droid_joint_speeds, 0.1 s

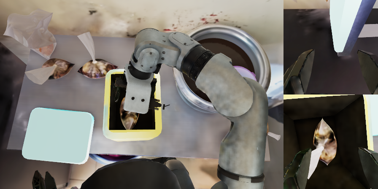R joints -124 -40 114 32 54 -48 79, 261 -5 150, -32 32 -89, 34 92 21, 60. L joints 46 58 -23 -28 33 31 59, 131 273 25, 97 20 -11, -12 0 -99, 59. Camera 115 -7 662, 29 -6 -95, -19 -98 0

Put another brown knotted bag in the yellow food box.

[0.36, -1.34, -0.17, -0.67, 0.16, -0.92, -0.07, 0.28, -0.49, 0.44, 0.25, -0.78, -0.27, 0.78, -0.97, 0.27]
